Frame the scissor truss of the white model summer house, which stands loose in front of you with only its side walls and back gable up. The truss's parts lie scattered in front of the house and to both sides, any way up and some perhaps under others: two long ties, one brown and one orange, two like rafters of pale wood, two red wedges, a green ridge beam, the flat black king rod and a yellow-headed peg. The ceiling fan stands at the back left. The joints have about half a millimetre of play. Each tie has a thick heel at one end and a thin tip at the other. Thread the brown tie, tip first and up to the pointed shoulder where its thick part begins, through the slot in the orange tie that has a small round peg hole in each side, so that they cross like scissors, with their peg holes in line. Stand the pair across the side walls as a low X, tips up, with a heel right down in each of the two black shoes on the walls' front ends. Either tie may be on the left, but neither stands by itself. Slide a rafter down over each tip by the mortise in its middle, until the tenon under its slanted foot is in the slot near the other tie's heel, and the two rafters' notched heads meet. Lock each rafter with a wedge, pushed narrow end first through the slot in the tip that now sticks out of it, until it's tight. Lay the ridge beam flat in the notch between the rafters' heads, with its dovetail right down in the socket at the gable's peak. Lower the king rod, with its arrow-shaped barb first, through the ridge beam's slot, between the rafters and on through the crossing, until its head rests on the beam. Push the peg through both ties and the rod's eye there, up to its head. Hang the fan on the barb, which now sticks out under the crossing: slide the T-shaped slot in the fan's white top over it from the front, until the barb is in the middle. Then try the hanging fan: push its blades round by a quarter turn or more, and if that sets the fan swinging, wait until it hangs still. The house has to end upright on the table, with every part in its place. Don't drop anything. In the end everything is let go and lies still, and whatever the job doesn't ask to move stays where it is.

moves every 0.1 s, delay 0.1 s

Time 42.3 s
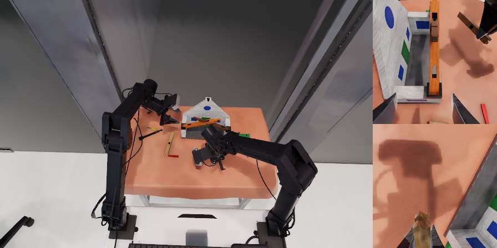C556 R534726365500592540472462588014 L493713402582558495494500400059

R501479519516513513490
R501479519516513513490
R501478519516513513490
R501478519516513513490
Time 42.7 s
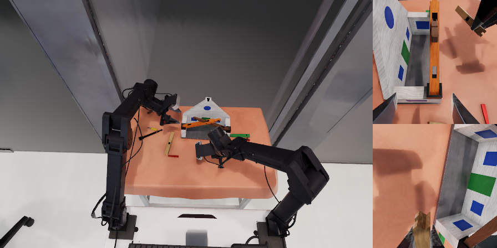C556 R536722370495583556492444583014 L494713402582558495494500400059

R502477519516513513490
R503477519516513513490
R503476519516513514490
R503476519516513514490
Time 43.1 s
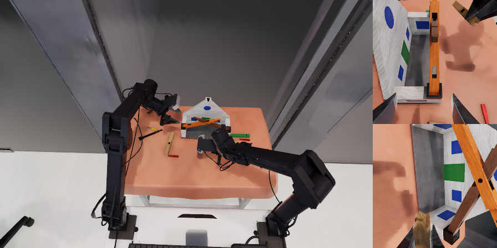C556 R537717374495571570512431571014 L494713402582558495494500400059

R503475519517513514490
R503475518517513514490
R503474517517513514490
R503474517517513514490
